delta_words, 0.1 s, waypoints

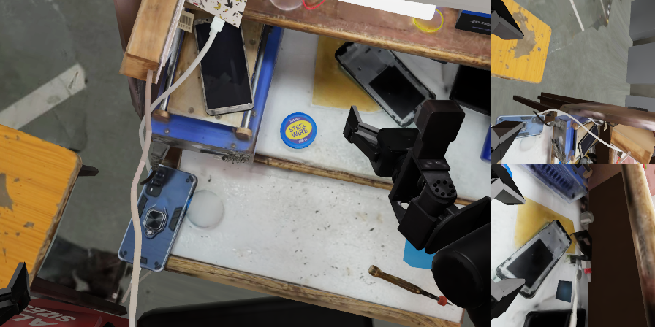R 210 906 248, -13 56 82, 98 18 4, 100. L -324 766 25, 13 60 79, 99 -2 -15, 107. Camera 995, 0 98 18, 100 0 0

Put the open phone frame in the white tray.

R right 14 up 15 away 22 tipaway 5 ccw 12 tipright 4 open 1
